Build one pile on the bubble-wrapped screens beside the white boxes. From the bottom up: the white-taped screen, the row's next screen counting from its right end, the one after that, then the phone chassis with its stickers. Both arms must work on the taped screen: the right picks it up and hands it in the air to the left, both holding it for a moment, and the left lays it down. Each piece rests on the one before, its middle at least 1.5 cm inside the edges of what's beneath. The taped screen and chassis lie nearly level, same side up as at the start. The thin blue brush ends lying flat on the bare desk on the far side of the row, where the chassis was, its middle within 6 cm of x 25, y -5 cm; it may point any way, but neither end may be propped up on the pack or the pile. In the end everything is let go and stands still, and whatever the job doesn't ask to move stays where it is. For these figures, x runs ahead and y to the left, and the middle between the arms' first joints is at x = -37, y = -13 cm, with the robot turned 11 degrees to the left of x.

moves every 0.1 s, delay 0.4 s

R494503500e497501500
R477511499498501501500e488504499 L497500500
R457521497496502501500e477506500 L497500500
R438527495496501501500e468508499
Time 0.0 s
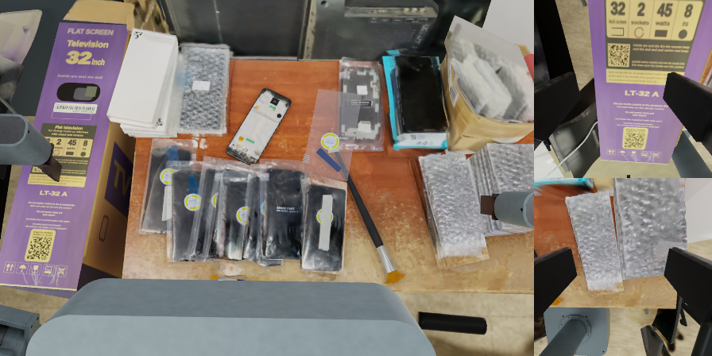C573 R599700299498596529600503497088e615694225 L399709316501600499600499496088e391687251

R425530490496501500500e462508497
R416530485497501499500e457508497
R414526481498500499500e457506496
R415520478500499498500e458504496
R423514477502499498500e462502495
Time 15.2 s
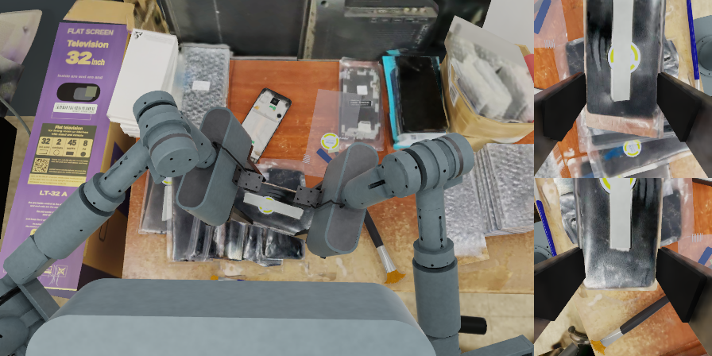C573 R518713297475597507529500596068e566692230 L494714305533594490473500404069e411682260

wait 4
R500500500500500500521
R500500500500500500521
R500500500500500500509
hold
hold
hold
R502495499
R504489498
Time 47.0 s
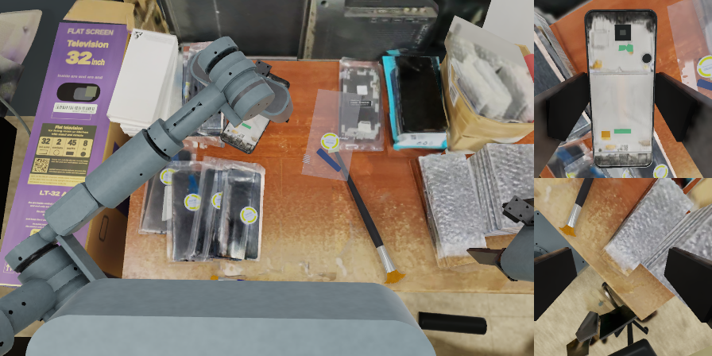C573 R588697287481597517567500574088e608694228 L492713353511596527591501460065e427668272

L486501503501493501490e502501498
hold
hold
hold
hold
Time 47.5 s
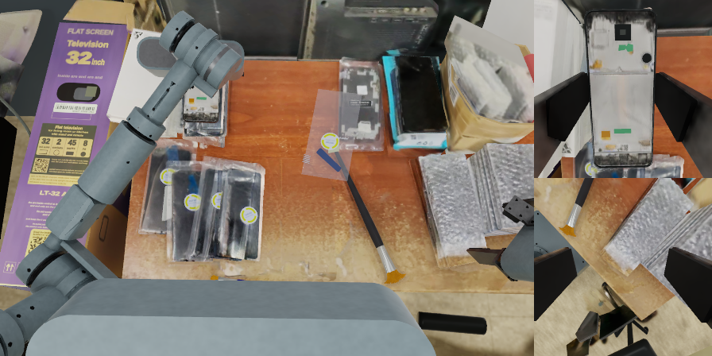C573 R588697287481597517567500574088e608694228 L470712364497594533600504498065e430670269

L500505500
L500511500
L500513500e488501504
L499512500e485500506
L497510500
L499508500
L500506500
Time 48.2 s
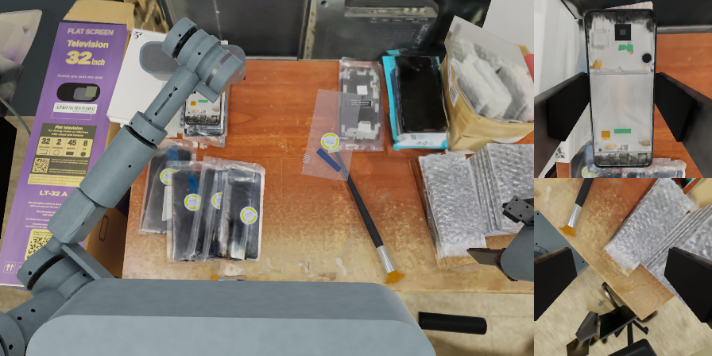C573 R588697287481597517567500574088e608694228 L471716363497594533600504497065e429671268

L500504499e491498505
L500502500500500500514e491498505
L499500501500500500514
L500499500500500500505
hold
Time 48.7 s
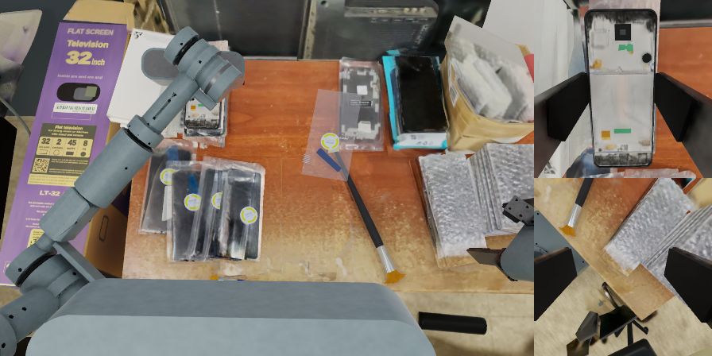C573 R588697287481597517567500574088e608694228 L471720363498594533600504497065e425671269

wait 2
L500496500
L500491500
L501488500
L501487500
L501486500e495494507
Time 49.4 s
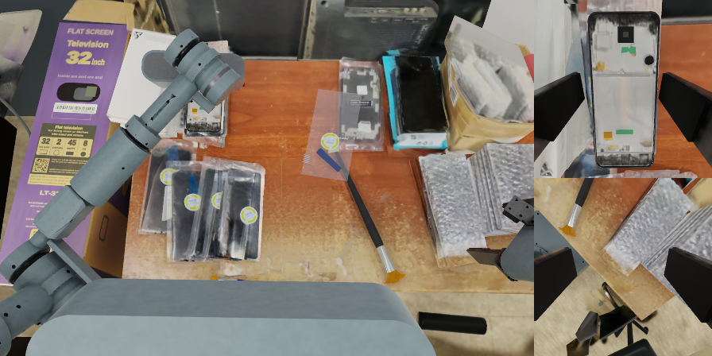C573 R588697287481597517567500574088e608694228 L470720363497594533600504497078e423671270

L501487500e494494508
L499487500500500500510
L501487499500500500510
L502486500
L501485499
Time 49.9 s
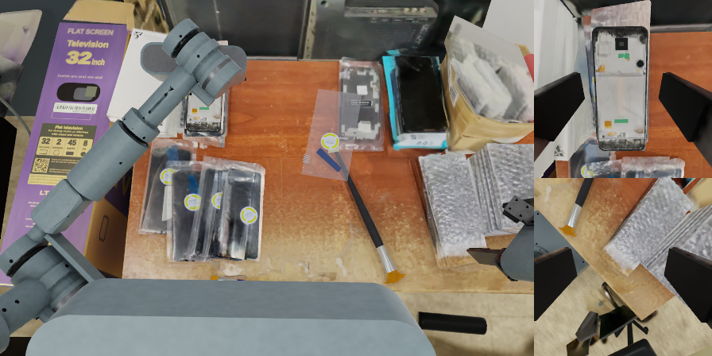C573 R588697287481597517567500574088e608694228 L471712363497594533600504497082e423668272

L501486499
L501492500
L502498500
hold
hold
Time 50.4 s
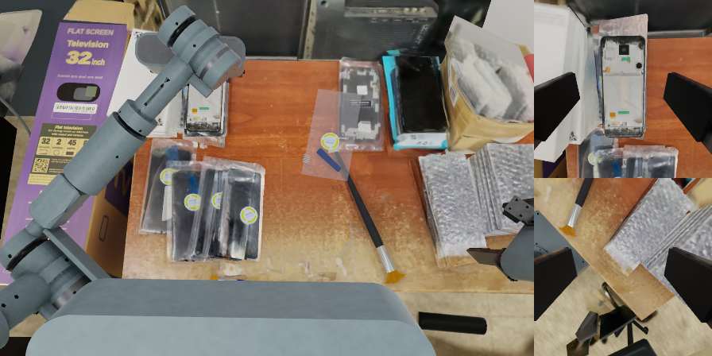C573 R588697287481597517567500574088e608694228 L471706363497594533600504497088e424667274

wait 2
L501501498500502500500e499502499
L505503491499507500500e497506496
L511506482499514501500e493511492
L517510471499521501500e489516488
L522513461499527501500e486520484
L526516449499532502500e484523481
